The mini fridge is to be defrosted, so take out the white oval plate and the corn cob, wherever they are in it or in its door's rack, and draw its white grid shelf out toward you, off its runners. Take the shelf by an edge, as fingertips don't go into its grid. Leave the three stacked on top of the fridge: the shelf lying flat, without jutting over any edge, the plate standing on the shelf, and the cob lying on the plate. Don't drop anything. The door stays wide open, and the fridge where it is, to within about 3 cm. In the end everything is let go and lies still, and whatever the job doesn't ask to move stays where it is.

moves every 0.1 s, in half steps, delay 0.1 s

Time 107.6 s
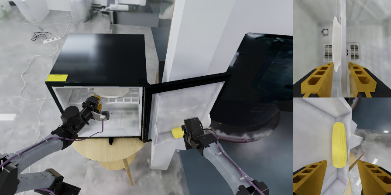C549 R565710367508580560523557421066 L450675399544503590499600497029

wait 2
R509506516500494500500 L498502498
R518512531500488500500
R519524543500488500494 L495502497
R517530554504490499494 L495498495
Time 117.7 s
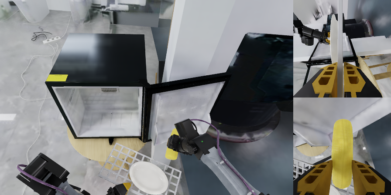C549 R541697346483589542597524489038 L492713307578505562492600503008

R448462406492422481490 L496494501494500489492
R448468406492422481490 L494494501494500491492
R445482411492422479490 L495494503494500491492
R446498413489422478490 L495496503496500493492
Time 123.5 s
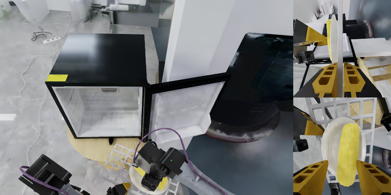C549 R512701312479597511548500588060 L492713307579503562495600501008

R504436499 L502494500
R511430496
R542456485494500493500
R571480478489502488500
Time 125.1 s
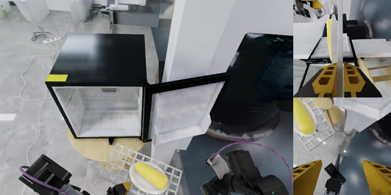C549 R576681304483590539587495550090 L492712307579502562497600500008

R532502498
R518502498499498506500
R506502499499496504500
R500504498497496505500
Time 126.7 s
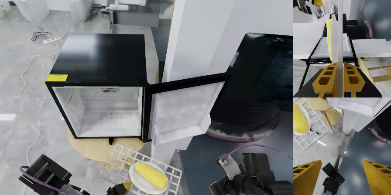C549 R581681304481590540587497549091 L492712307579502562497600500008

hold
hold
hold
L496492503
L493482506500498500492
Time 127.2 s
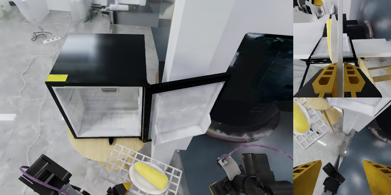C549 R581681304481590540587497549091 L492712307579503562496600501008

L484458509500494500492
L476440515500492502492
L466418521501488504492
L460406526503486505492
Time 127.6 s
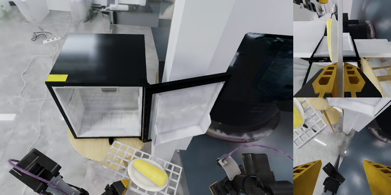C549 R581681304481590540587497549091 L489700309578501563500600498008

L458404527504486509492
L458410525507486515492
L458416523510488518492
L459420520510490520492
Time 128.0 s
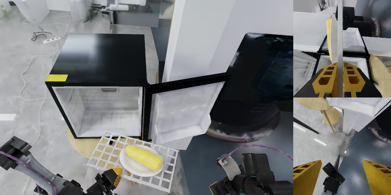C549 R581681304481590540587497549091 L482679314573499568506600495008

L459420520511490522492
L461416520511490522492
L460414522510492520492
L460416522510492520492
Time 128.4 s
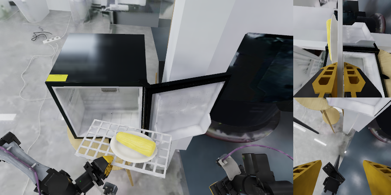C549 R581681304481590540587497549091 L474660318570500572506600495008

L458416525510492520492
L458416525510492518492
L458416527510490518492
L457416529510490518492
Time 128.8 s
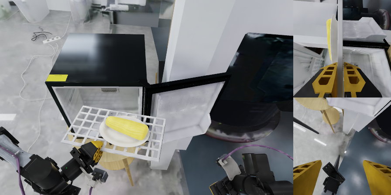C549 R581681304481590540587497549091 L466642323567500575506600495008

L458416533510486518492
L457418537510484518492
L460426545510480520492
L461432551511474522492
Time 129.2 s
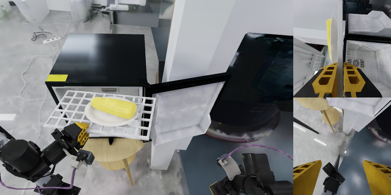C549 R581681304481590540587497549091 L455622331562499579510599493008

L470452561511468524492
L481470565510468529492
L501500575510478529492
L520518580508492527492
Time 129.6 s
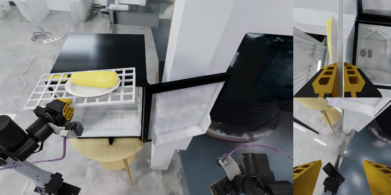C549 R581681304481590540587497549091 L442610345541499591510599496008

L541538582505508524492
L553540581500520518492
L565540579496528511492
L572544581496532509492
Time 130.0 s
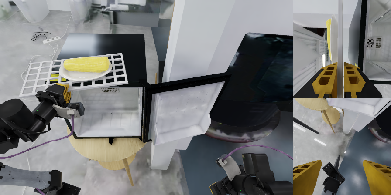C549 R581681304481590540587497549091 L437612361531499595502600500008

L579550578495532505492
L577548576495530503492
L568538564497528496492
L556522554504524489492
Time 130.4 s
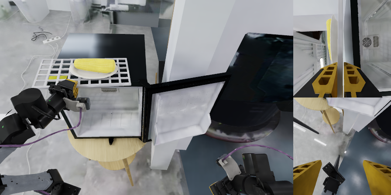C549 R581681304481590540587497549091 L442623374537510592492599493008

L541508541509518484492
L533510534507514486492
L529512525506510489492
L524514518506508491492
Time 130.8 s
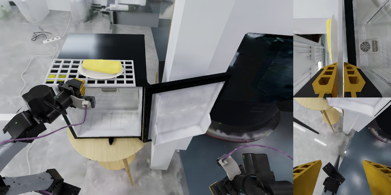C549 R581681304481590540587497549091 L444626378541507591496600494008

L523514514505506493492
L521514512505506493492
L521510512503506495492
L521508512503506495492
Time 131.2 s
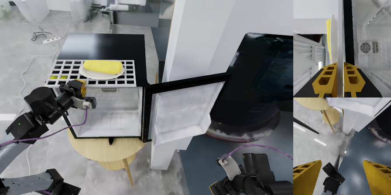C549 R581681304481590540587497549091 L445627378542505591497600496008

L521506512501506496508
L519506513501506496500
L519508513501504496514
L517508513501504496510
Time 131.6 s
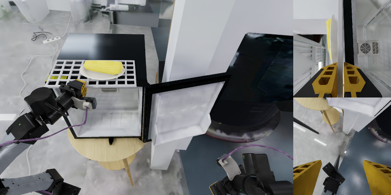C549 R581681304481590540587497549091 L445627378543505590498600496013

L515510511500500498517
L512512508496494499510
L509516502490480502518
L506530501481468506513
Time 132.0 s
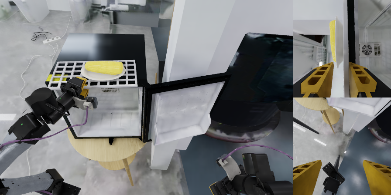C549 R581681304481590540587497549091 L447626378543502590500600498035

L498534500476456511519
L480540504472444514513
L470550502469440518517
L467558500468440523511
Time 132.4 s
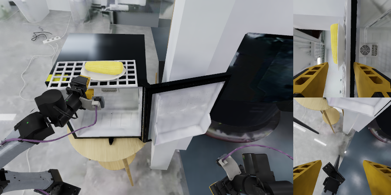C549 R581681304481590540587497549091 L451626376530507595504600491059

L466556503474452524505
L466550505480466522500
L468544502486476521500
L478534500490484520500
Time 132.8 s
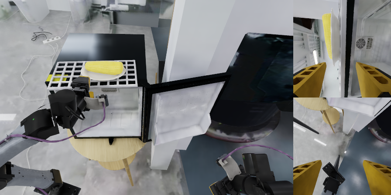C549 R581681304481590540587497549091 L448629376515515598504599484064

L484530499489488518500
L488530500489490518500
L492528500491494518500
L496528499491496516500
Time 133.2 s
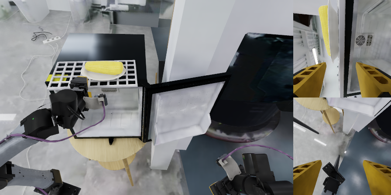C549 R581681304481590540587497549091 L447630377511517598502599483064

L498524498493498514500
L500518498494500511500
L500510498497500507500
hold
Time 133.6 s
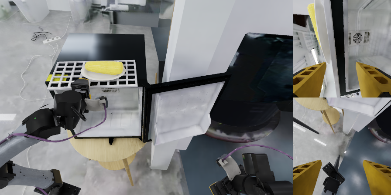C549 R581681304481590540587497549091 L446633377508521598496598480064

hold
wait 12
L500510500
L500522500
L500536500
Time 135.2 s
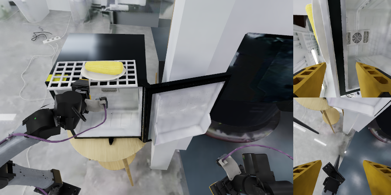C549 R581681304481590540587497549091 L446634376508521597496598480064

L500546502
L503542504
L503544504
L502542502497500507500
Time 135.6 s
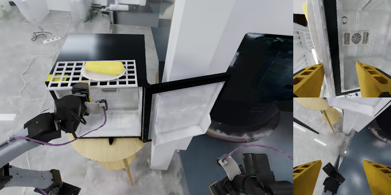C549 R581681304481590540587497549091 L446636376509517598501599483064

L502542502494500509500
L501542506492500512500
L502542510491500514500
L503542524491500514500
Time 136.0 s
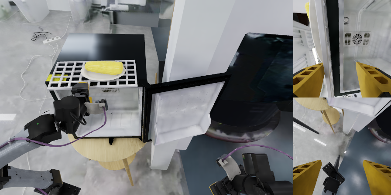C549 R581681304481590540587497549091 L446636376510516598502599484064

L505542536491502514500
L508542547491502514500
L515544554490502512500
L523542554492506512500
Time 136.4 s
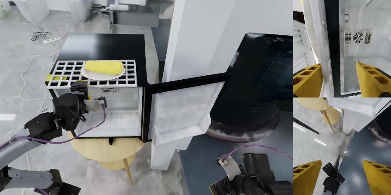C549 R581681304481590540587497549091 L444636381507516599502599484065

L526542556490506512500
L526542556490508512500
L528542558490508512500
L526542558488510511500
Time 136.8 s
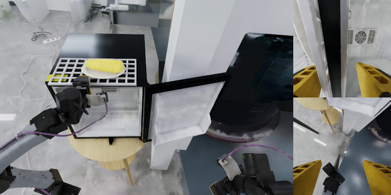C549 R581681304481590540587497549091 L444636388505515599502599485065

L528542558488510511500
L526542548488510511500
L526542538490510510500
L524542528488510511500
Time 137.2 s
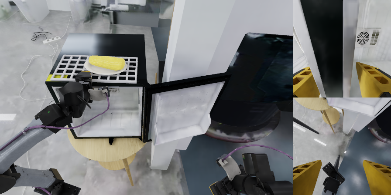C549 R581681304481590540587497549091 L445636393506515599502599485065

L521542522488508511500
L520536518488508511500
L520528516488508511500
L520516516488508511500
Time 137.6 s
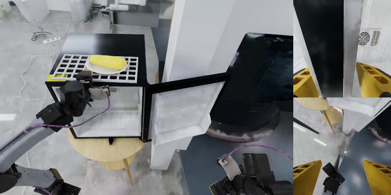C549 R581681304481590540587497549091 L446636395506515599501599485065

L517504513490508510500
L512492510491506508500
L507484507493506506500
L507486503493504506515
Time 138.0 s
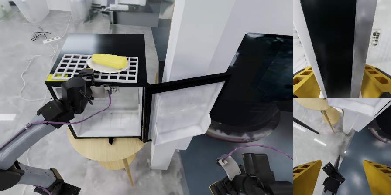C549 R581681304481590540587497549091 L447633395507517598499599483065

L506496499493504506515
L507500494493504506521
L507504494493504506513
L509504486493504506507
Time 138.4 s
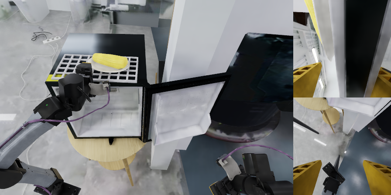C549 R581681304481590540587497549091 L446629394508517598499598483092

L511510482493504506500
L508514488493502506500
L501514494495500503500
L496510499
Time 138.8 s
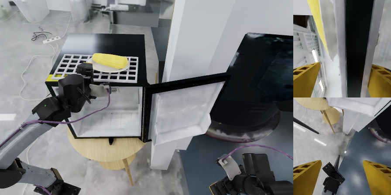C549 R581681304481590540587497549091 L448630392510519598497598481092

L498508500
L498510500
L498508500
L498508500
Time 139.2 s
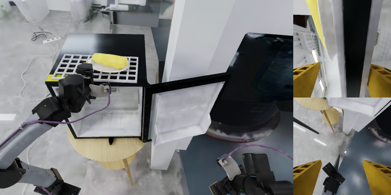C549 R581681304481590540587497549091 L448630392509519598496598481092

L498506500
hold
hold
hold
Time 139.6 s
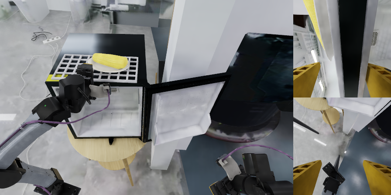C549 R581681304481590540587497549091 L448631392509520597496598480092

hold
L501500484
L503500465
L503502434
L498504411
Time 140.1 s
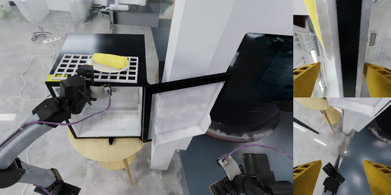C549 R581681304481590540587497549091 L450630388511521597496598480092

L488504400
L481506404499494504500
L474482422501500506500
L469452437504506507500
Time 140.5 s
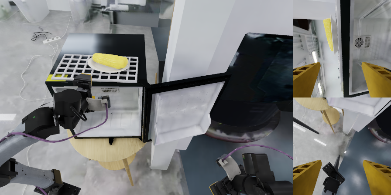C549 R581681304481590540587497549091 L451628371516519597497598481092

L460416453507512503500
L461402459509518502500
L473420467506520509500
L496444472504524518500
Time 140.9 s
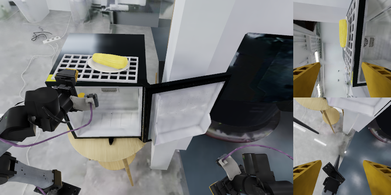C549 R581681304481590540587497549091 L442609364522511597505599487092

L514468479500524522500
L523484483501522524500
L528500488499520525500
L527506491498516521500
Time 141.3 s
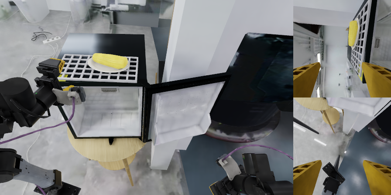C549 R581681304481590540587497549091 L441601361529510595503599489092

L525512495498512519500
L520514496499510515500
L520514496498508513500
L520514498500508512500
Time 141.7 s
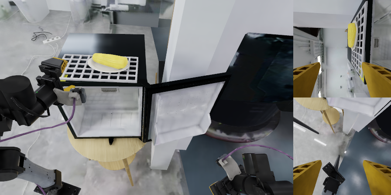C549 R581681304481590540587497549091 L441601361531511594499599488092

L520512498500508510500
L520512498500508510500
L518510498500506508500
L514508499499504506500
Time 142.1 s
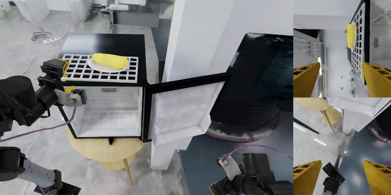C549 R581681304481590540587497549091 L443602360533512594496599488092

L508506500
L506506501
L506506501
L504504501
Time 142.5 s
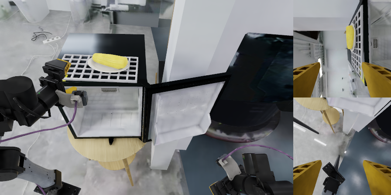C549 R581681304481590540587497549091 L444602360534513593494599488092

hold
hold
hold
hold
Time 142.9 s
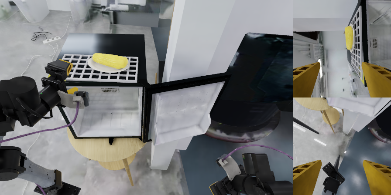C549 R581681304481590540587497549091 L444603360534514593493599488092

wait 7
L498508502500498498500
L501516504498496500500
L504540509494490499500
L501552514491484496500
L500576520489476494500
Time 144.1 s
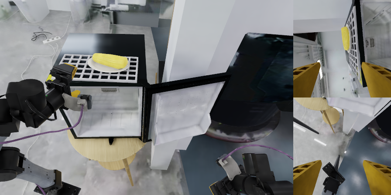C549 R581681304481590540587497549091 L447611361532520593487598484092

L499582525490470490500
L498582533489466486500
L497574537491466484500
L492550553496470480500
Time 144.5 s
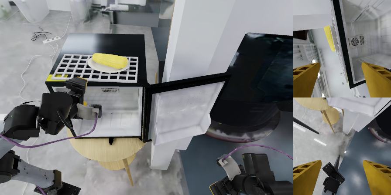C549 R581681304481590540587497549091 L449628365520530593483595473092

L487530566500476482500
L485506577504484481500
L491488575506494478500
L499484567509500482500
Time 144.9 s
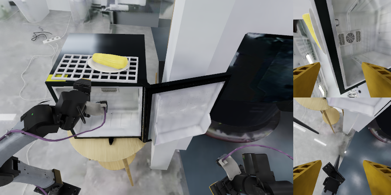C549 R581681304481590540587497549091 L446636376508533594489594468092

L508490558509504486500
L515506544508508490500
L513516534509506492500
L511522522509506492500
